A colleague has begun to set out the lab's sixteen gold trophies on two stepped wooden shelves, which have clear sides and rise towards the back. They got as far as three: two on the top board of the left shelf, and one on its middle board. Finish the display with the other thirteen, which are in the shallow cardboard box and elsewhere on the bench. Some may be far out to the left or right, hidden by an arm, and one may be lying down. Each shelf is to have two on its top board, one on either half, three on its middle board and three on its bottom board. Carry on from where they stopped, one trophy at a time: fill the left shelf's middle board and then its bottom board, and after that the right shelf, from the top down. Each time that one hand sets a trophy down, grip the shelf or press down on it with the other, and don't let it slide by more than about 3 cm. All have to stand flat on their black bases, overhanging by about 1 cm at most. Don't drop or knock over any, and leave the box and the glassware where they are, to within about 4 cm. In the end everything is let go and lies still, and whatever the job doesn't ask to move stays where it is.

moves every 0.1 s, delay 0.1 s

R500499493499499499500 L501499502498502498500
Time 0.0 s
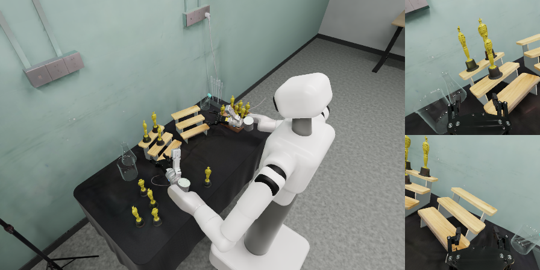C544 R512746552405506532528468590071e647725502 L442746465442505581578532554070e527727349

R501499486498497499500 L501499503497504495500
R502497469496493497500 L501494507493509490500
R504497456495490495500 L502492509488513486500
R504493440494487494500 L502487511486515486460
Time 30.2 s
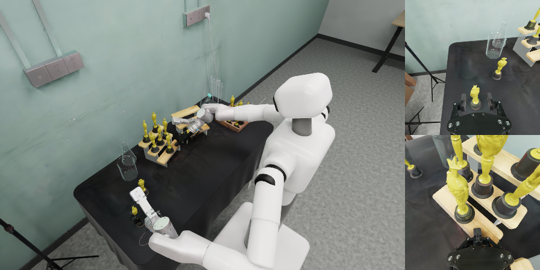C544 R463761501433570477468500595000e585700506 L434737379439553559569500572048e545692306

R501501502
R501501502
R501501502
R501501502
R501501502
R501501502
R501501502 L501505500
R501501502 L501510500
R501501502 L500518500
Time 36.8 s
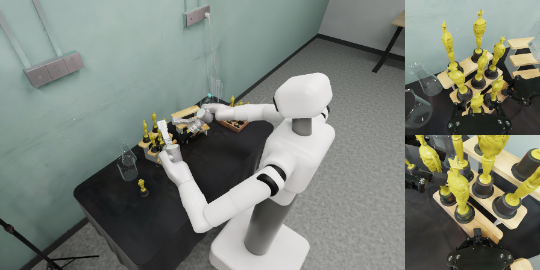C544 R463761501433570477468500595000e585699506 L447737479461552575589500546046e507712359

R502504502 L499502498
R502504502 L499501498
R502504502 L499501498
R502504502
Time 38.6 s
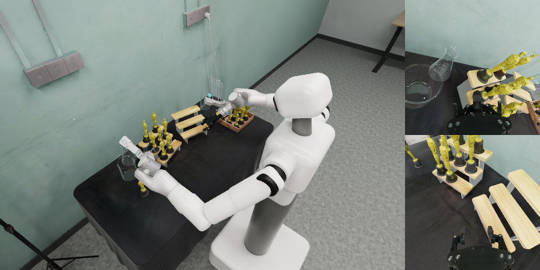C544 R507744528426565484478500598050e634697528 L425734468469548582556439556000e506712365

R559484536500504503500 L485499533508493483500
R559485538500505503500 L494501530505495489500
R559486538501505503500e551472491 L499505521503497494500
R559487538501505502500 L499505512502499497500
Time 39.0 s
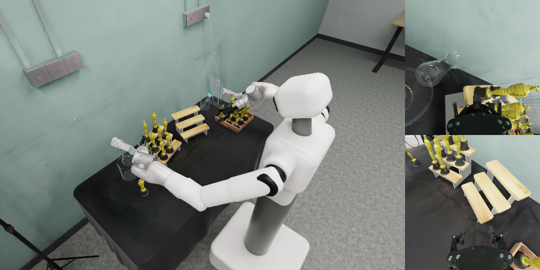C544 R530738542422561488484500599052e656687528 L419734480471546584536424554000e503708380

R559489537501505502500 L500503505
R559490538501505502500 L500500502
R560491539501505502500 L500498502
R560493541501505501500 L500498502
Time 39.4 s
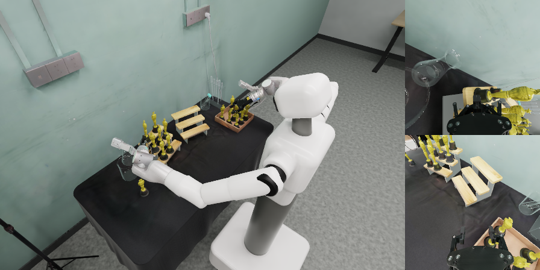C544 R552733557419558492490499599052e671674523 L419736481472545585534422553000e503707383

R560497542501505501500
R559497542500506502500
R554502539500506501500
R548505536501505501500
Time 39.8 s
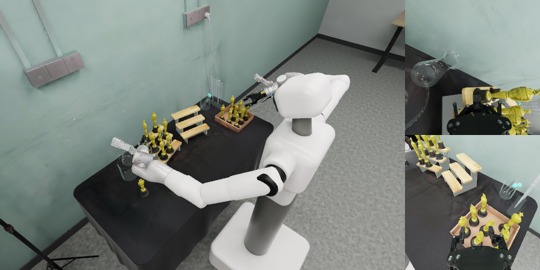C544 R575732573417555497497500600052e677663520 L419735482472545585534422553000e503707383

R537508528500504502500
R529510523500503501500
R514509513
R505507508500501501500 Le498498495
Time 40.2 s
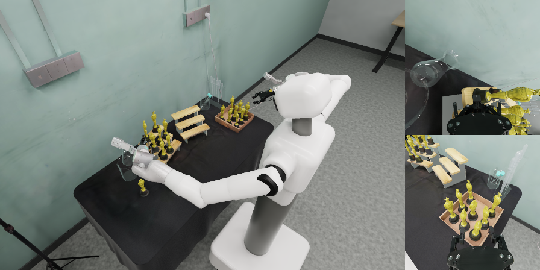C544 R589735584416554502502500600052e677663520 L419735482472545585534422553000e503707383

R500503503 Le498498495
L499502497
R498498500
R498498500
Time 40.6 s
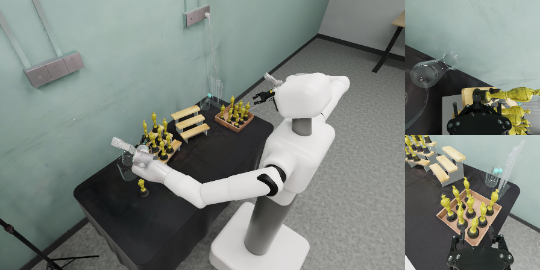C544 R590737585416554502503500600052e676665520 L419735482472545585535423553000e503706382

R498498500
R498498500
R498498500
R499498500
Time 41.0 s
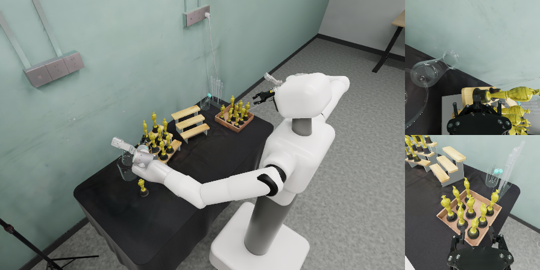C544 R590737585416554502502500600052e676665521 L419735482472545585535422553000e502706382

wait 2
R499504500500498501500 L500503501
R499508500500497501500 L499506502
R499516501500495500500 L499508502
R498519501500494500500 L500506504
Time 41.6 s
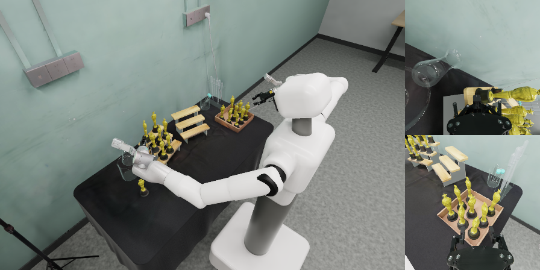C544 R590739585415553499498500600052e675669521 L419737482472545585534423553000e502706382

R486521502500495501500 L500504503
R477521501500495501500 L500504502
R471517499500496501500 L500503501
R471514500 L501503500
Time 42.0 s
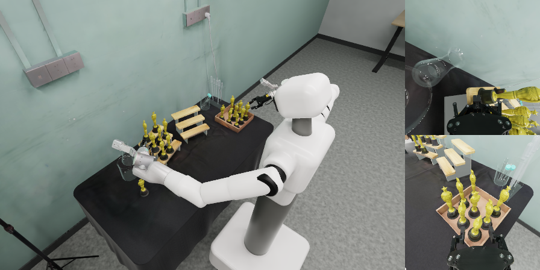C544 R585748585416554492490500600052e669679524 L419739482472545585534422553000e503706383

R479510500500500501490 L501503500
R488508500500500501490 L501503500
R496504501500500500460 L501503500
R499501501500500500460 L501503500
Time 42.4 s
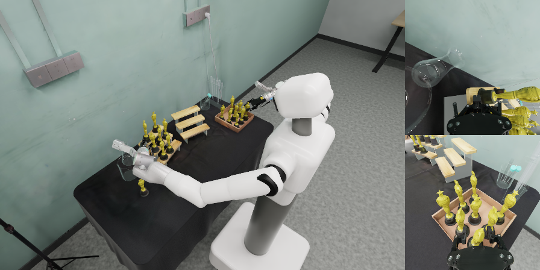C544 R577752584416553491489500599038e665684525 L419739482472545585535422552000e503706383

R501500501500500500469 L501503500
R501500501500500499472 L501503500
R500500501500500499472 L501502500
R500500500500500500472 L501502500
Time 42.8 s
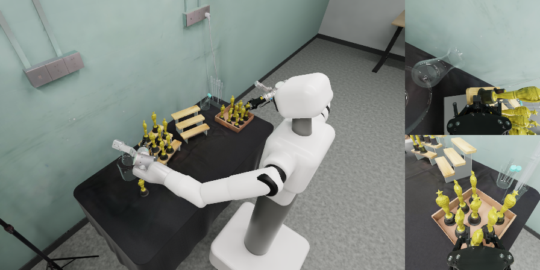C544 R577752584416553491489500599029e664685525 L419739482472545585535422552000e503706383

L501502500
L501502500
L501502500
L501502500
R501494500 L501502500
R501486500 L501502500
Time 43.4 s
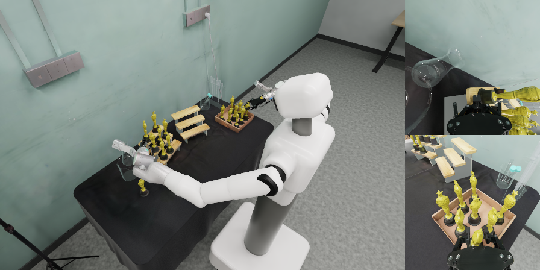C544 R577751584416553491489500599029e665684525 L419740482472545585535422552000e503706383

R501467502500500499490 L501502500
R500451503501499499490 L501502500
R499435505503498499490 L501502500
R499429504503497498490 L501502500
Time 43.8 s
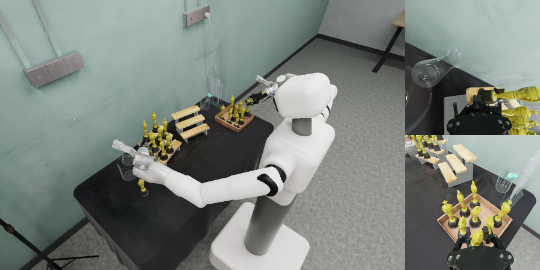C544 R578739584417555489488501599029e668678525 L419740482472545585535422552000e503706383

R491431500503497499490 L501502500
R483437497503497500490 L501502500
R469451486502496500490 L501502500
R458459480502497501490 L501502500
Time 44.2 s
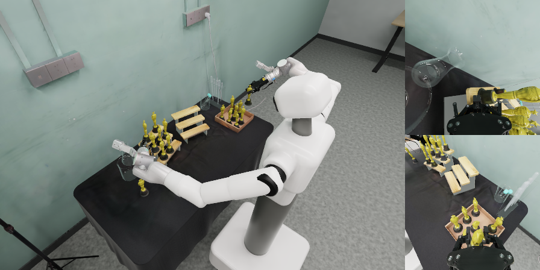C544 R574715583420559487484500599029e669673525 L419740482472545585535422552000e503706383

R447475469501496501490 L501502500
R442484464501496501490 L501502500
R440494459501496501490 L501502500
R440497458501497502490 L501502500
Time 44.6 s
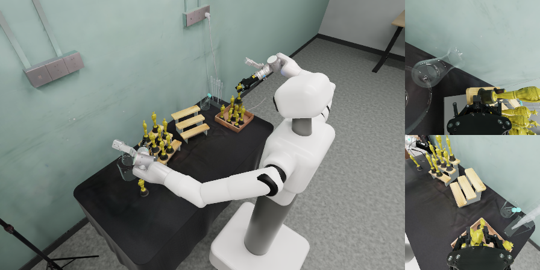C544 R554707571421559486481499598029e664676527 L419740482472545585535422552000e503706383

R441502457500497502490 L501502500
R441505457499497502490 L501502500
R441507456499497502490 L501502500
R442509456499497502490 L501502500
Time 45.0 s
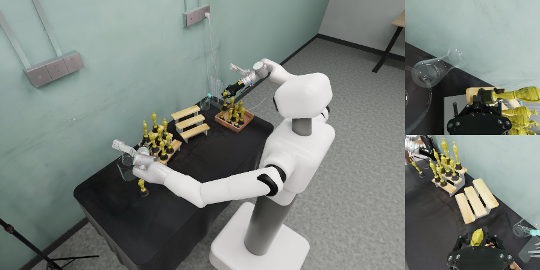C544 R532710555420558484480499598029e654683530 L419740482472545585535422552000e503706383

R442510455499497502490 L501502500
R442511456499497501490 L501502500
R442511455499497501490 L501502500
R442511457 L501502500
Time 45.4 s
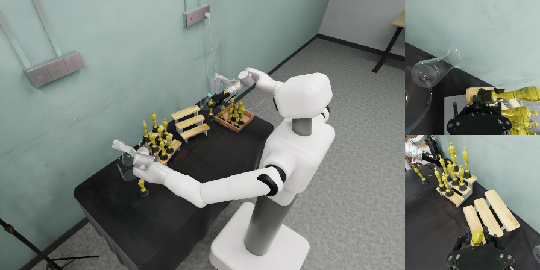C544 R509715538420557482477500597029e637691530 L419740482472545585535422552000e503706383

R442512458500498502490e448522488 L501502500
R442513457499497502490e447520484 L501502500
R443515457498498502490 L501501500
R443516458 L501500501
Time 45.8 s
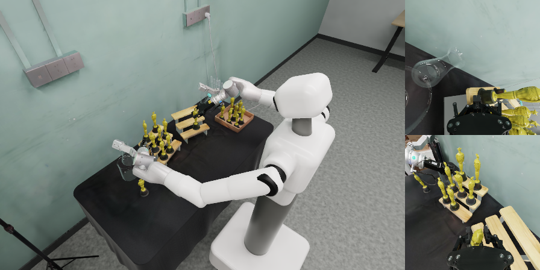C544 R487721522420556480475499597029e617699525 L419740482471545585535422553000e503706383

R447514460499498501490
R451513464
R461513474
R468512479499499501490
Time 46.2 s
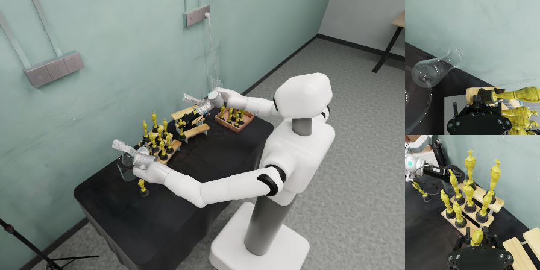C544 R468729507420555478474500597029e600701517 L419740483471545585535422553000e503706383

R480509489
R489507495
R494503500
R497500500
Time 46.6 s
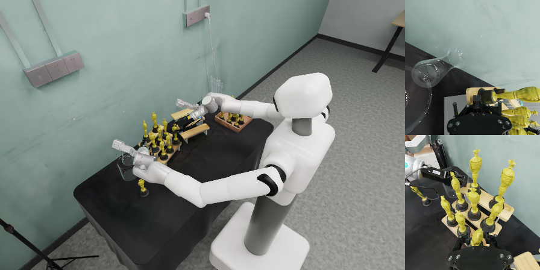C544 R461733503419555477473501596029e593701512 L419740483471545585535422553000e503706383

R499497500
R499497500
R499498500
R499498501
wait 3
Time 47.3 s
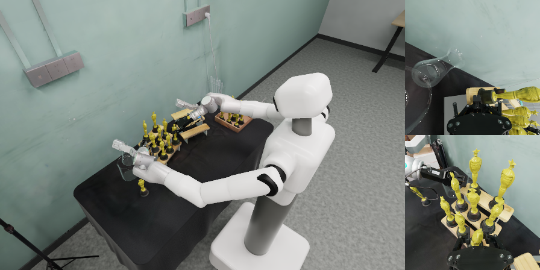C544 R460733503419555477473501596029e592701512 L419740483471545585535422553000e503706383

hold
R499503501 L501501500
R499507502 L501503499
R499510503 L501503500
R499512503 L501502499
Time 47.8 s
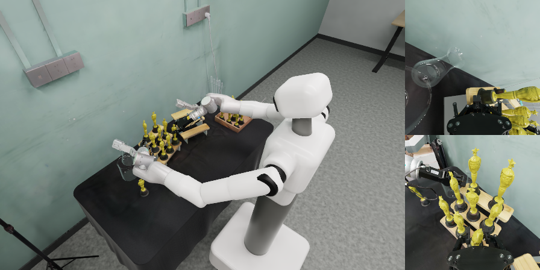C544 R459734504419554477473500596029e592701511 L419739483471545585535422553000e503706383

R500510501 L501502499
R501508500 L501503499
R501505499500500500520 L501503499
R501504499500500500520 L501502499
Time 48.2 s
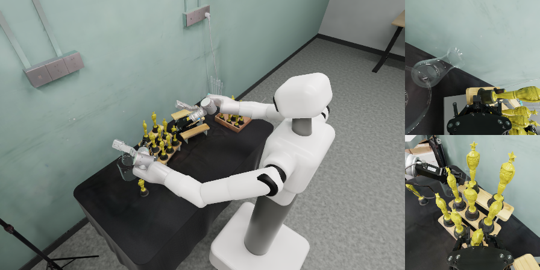C544 R459736504419554477473500596030e591702511 L419739483471545585535422553000e503706383

R501503500500500500517 L501502499
R501502500 L501503499
R501502500 L501503499
R501502500 L501502499
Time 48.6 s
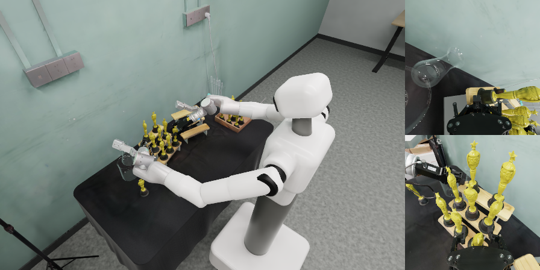C544 R459737504419554477473500596048e592702511 L419739483471545585535422553000e503706383

L501502499
L500503499
L500503499
L500502499
L501502499
L501503499
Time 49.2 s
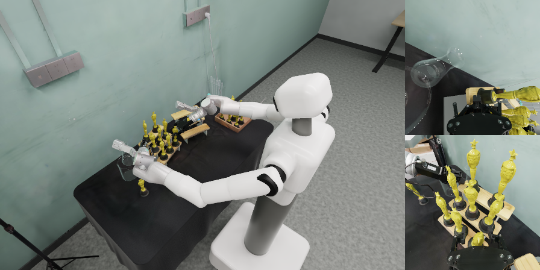C544 R459737504419554477473500596048e592702511 L419739483472544585535422552000e503706383

L500502499
L500502499
R507500501 L500498496
R513499502 L500493492499500501500
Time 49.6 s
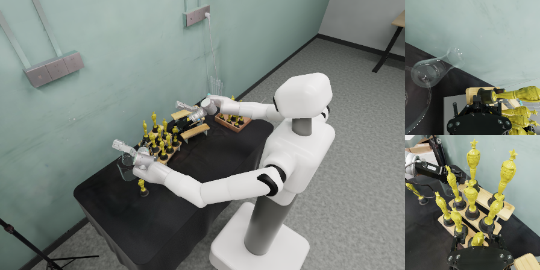C544 R460737504419554477473500596048e593702511 L419739483472545585535422553000e503706382

R529498509500502499500 L503488479500502504500
R542496513 L505485468501504506500
R554495521500504499500 L517490463500505509500
R561495526500506499500 L529494464500506511500
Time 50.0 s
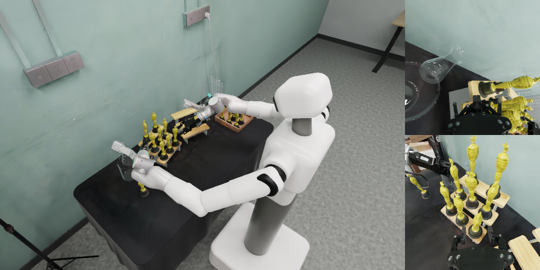C544 R472735508419555479475500597048e605705517 L422737474472544585542426552000e505710372

R564495528500507499505 L546501473499508513500
R564496529501507498505 L556504480498508515500
R563495530501507498500 L563507495497509517500
R562495532501508498500 L564509505497510517500
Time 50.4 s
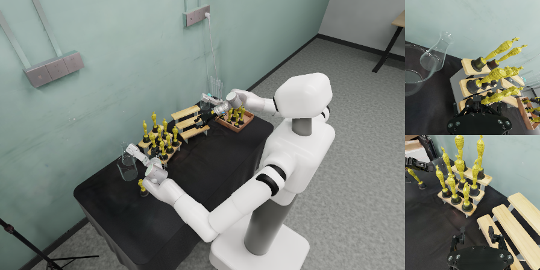C544 R497732519418556487485500599052e629707522 L440737465472541587561438549000e513717353

R562496533501509498500 L562509522497510516500
R562496533500508498500 L557509533497509516500
R562497533500508498500 L551507544498510515500
R563498534501509497500 L546507550498510514500
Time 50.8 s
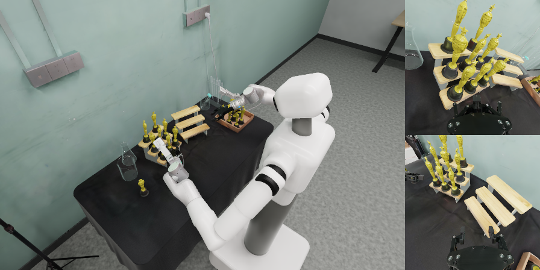C544 R521729533418557496496501600052e652700523 L462743474473541587579458544000e519720349

R561500533501509496500 L538504555499509514500
R559502533501508496500e547445492 L534503558499509514500
R551504528501507497500e535432494 L527505560499509514500
R545507522500506496500 L522506561499509514500
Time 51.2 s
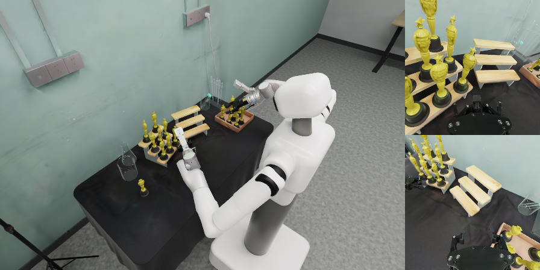C544 R542726546419558507508500600052e671680521 L477748496475539589591478535000e518724362

R539511517501504495500 L514507556499508512500
R537512518503503493500 L509506550499507511500
R539506522501505496500 L502507539499505508500
R542500529501507498500 L499507532500505506500
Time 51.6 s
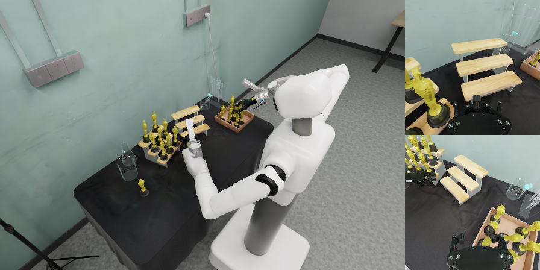C544 R557729553422561512515501599052e673650520 L482753516478538590597496525000e516723380

R545504534501507498500 L496505520500503504500
R543508534501507499500e507492491 L497503511
R534511529500506500500e508504495 L499498505
R523511523500505501500 L499496503
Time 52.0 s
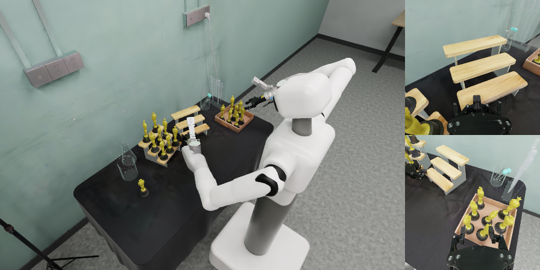C544 R574733565425563519524500597052e674641517 L481757523480538590598500522000e516721388

R511509515501503501500 L499494502
R504508509 L499494502
R500504504 L499494502
R499501502 L499494502
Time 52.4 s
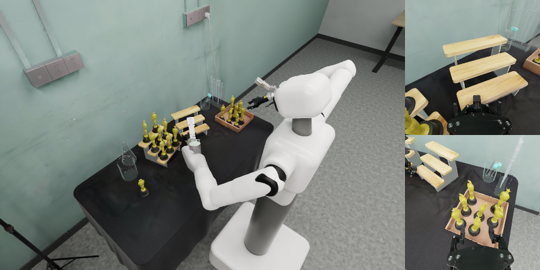C544 R579737571425563522528500596052e675644517 L481757523480538590598500522000e516721388

L500496502
L500497501
hold
hold
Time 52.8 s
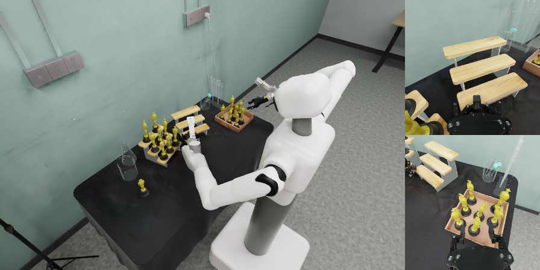C544 R579737571425563522528500596052e675644517 L481756524480538590598500522000e516721388

hold
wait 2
R501505500 L499503501
R502510500 L499505502
R500519501 L499507503
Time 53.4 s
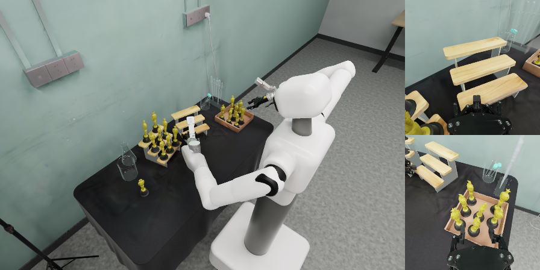C544 R579738571425562522527499596052e675646518 L481756524480537590598500522000e516721389

R498525502499501499500 L500508503
R488525504 L500508502
R479522507 L501507500
R476517507 L501506499
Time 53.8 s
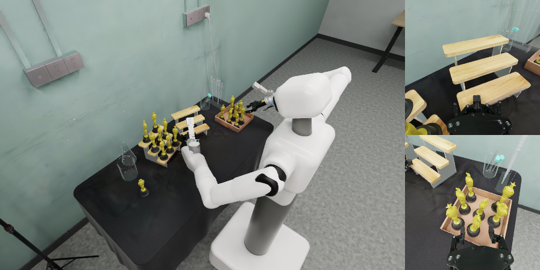C544 R576747573426564522527499596052e675656520 L480759525480537590598500522000e517721390

R478514506 L501506498
R484509505500501502490 L502506498
R489504504500501502490 L502505499
R496501503500501500460 L501504499
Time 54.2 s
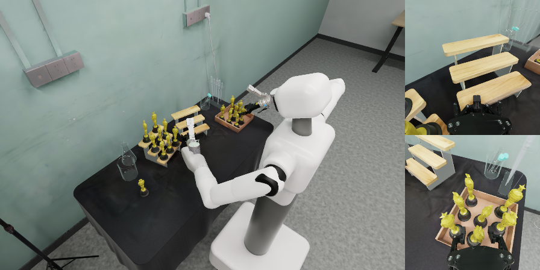C544 R569752574426563522528500596047e675670521 L480759525480537591598500522000e517721390

R498498502500500500460 L501503499
R499497502500500501469 L502503499
R499498501500500501472 L501503499
R499499501500500500472
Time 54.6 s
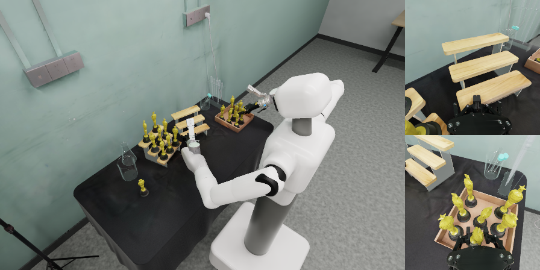C544 R569752575425563522528500596029e675672521 L480760524480537590598500522000e517721390

R500499500500500500472
hold
hold
hold
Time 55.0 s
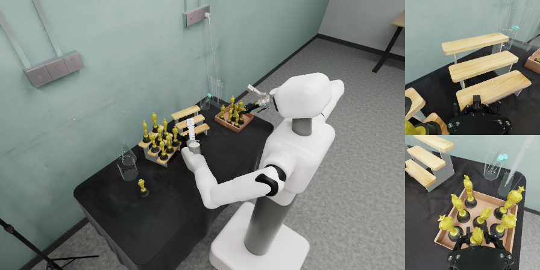C544 R568752575425563522528500596029e675671521 L480760524480537590598500522000e517721390

hold
R500494499
R500487499
R503471498
R506458495
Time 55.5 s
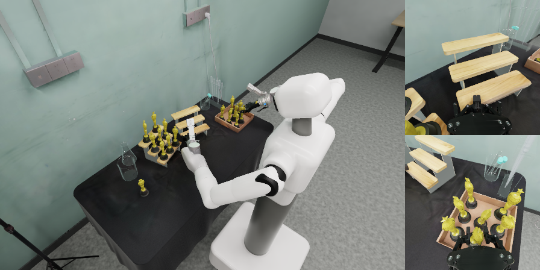C544 R568748574425563521528501596029e675667521 L480760524480537591598500522000e517721390

R512456486
R517461477502501498490
R512470468
R505476462501501499490
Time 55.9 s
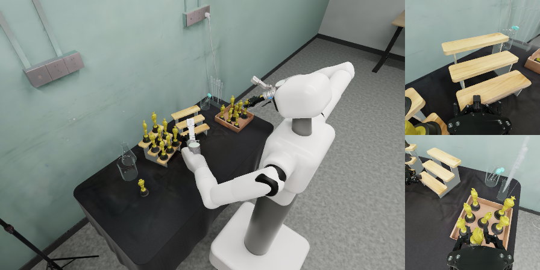C544 R573732567425563523530501596029e675645517 L480760524480537591598500522000e517721390

R486481454500502500490
R472483451501502500490e511506493
R457484450500501500490e511531506
R446481454
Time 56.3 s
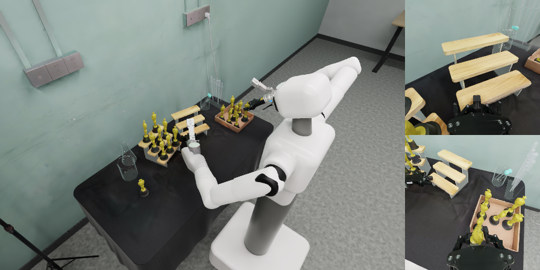C544 R568726550429565527534499594029e677641513 L480760524480537591598500522000e517721390

R440480463500499503490
R440484470499499503490
R435484479497499504490
R429481487497499505490
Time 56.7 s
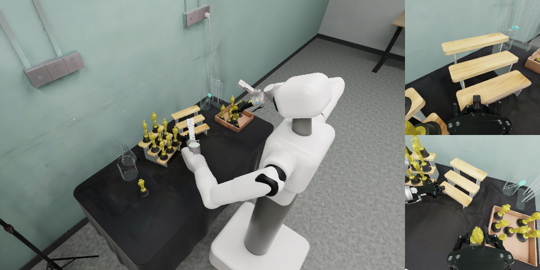C544 R548721538430566529535496594029e671672522 L480760524480537591598500522000e517721390

R421475496498498506490
R421473501499497505490
R428476512500499503490
R430480515e433489511
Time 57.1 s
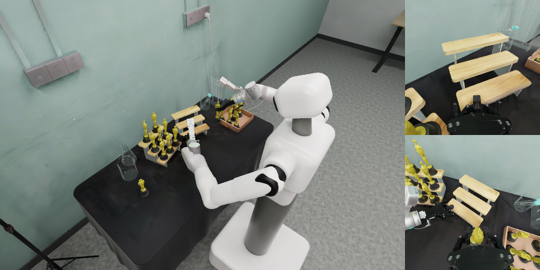C544 R520716538428564526534499594029e641700525 L480760524480537591598500522000e517721390

R432483518499499502490e440477510
R435481524
R436484526501499502490 L501502500
R436488524 L501503499
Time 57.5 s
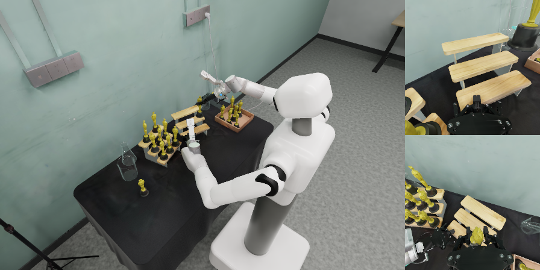C544 R493711545427563525532500595029e616694527 L480760524480537591598500522000e517721390

R442492524500499500490e448463493 L501503499
R447493522e450462489 L501503499
R459497520 L501503499
R468503513 L501503499
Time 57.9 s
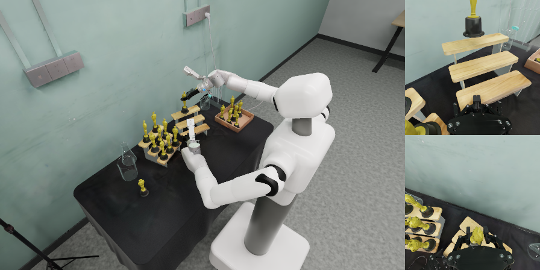C544 R471710554426563523530501595029e597683523 L480760524480537591598500522000e517721390

R482508506 L501503499
R492508502 L501503499
R497504501 L501503499
R499502500 L501503499
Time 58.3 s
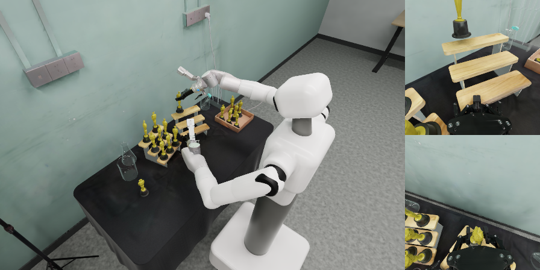C544 R465713556426563524531500595029e589679519 L480760524480537591598500522000e517721390

L501503499
L501503499
L501503499
L501503499
L501503499
L501503499
R500505499 L501503499
R500509499 L501503499
R501514498 L501503499
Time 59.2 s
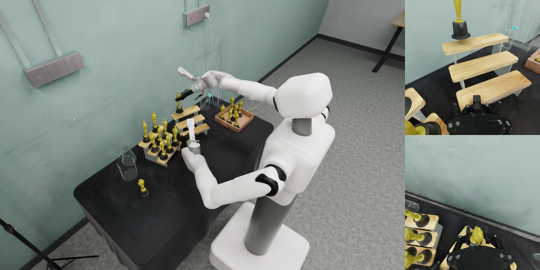C544 R464714556426563524531500595029e589679519 L480760524480537591598500522000e517721390

R501515498 L501503499
R501512499 L501503499
R501508500 L501503499
R501503501500500500520 L501503499
